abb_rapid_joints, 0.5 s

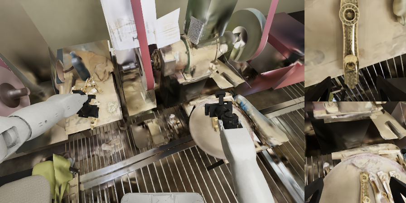R joints 6 -10 0 96 0 -37 -1, 601 -295 243, 81 -9 -59, 1 -99 16, 89. L joints 54 47 -92 -56 94 52 -7, 593 432 119, 0 -1 -100, -8 -100 1, 62. Torso joints -447. Base. Camera 160 61 964, 54 0 -84, -1 -100 0
T_ROB_R: MoveAbsJ [5.8,-9.5,0.3,96.4,-0.4,-36.9,-0.8], vmax, fine, tool0;
T_ROB_R: g_MoveTo 88.9;
T_ROB_L: MoveAbsJ [53.7,47.2,-91.7,-55.5,93.9,52.0,-6.6], vmax, fine, tool0;
T_ROB_L: g_MoveTo 61.9;
Set_torso [-446.6];
Set_base [0.0,0.0,0.0];

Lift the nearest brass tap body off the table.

T_ROB_R: g_MoveTo 88.7;
T_ROB_L: MoveAbsJ [50.8,43.1,-93.2,-48.2,91.6,48.4,-3.0], vmax, fine, tool0;
T_ROB_L: g_MoveTo 60.4;
Set_base [-0.2,0.1,0.0];
